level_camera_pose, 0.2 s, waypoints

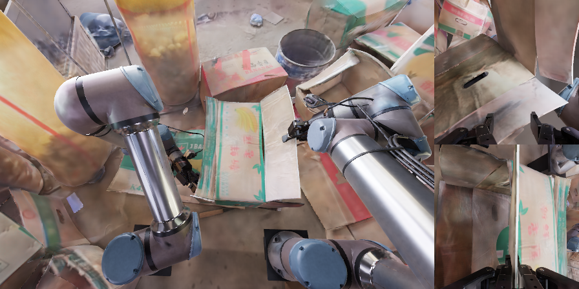R 238 565 285, -57 82 3, -82 -58 6, 5. L -89 763 144, 59 -19 -78, -53 -83 -20, 55. Camera 945, -1 91 42, 100 1 0
R560641321443582503418442506005 L478691286559481422447417480055

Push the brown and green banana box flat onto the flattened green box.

R560641321443582503418442506000 L476688290569484429455414477055
